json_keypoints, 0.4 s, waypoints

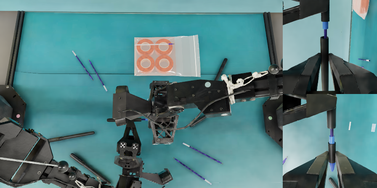R -20 -29 109, 0 15 -99, 100 4 1, 6. L -31 33 103, 99 -10 1, 1 3 -100, 9. Camera -167 7 801, 30 0 -95, 1 -100 0
{"right": {"points": [-19.8, -46.8, 227.5, -32.7, -29.2, 108.7, -6.4, -28.0, 109.0]}, "left": {"points": [-150.1, 45.4, 101.5, -30.5, 33.7, 88.4, -30.9, 32.8, 117.0]}}

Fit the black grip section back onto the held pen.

{"right": {"points": [-19.9, -39.1, 229.4, -29.6, -22.1, 110.6, -9.6, -21.2, 110.8]}, "left": {"points": [-150.2, 44.9, 100.9, -30.7, 33.3, 92.0, -31.0, 32.6, 112.0]}}
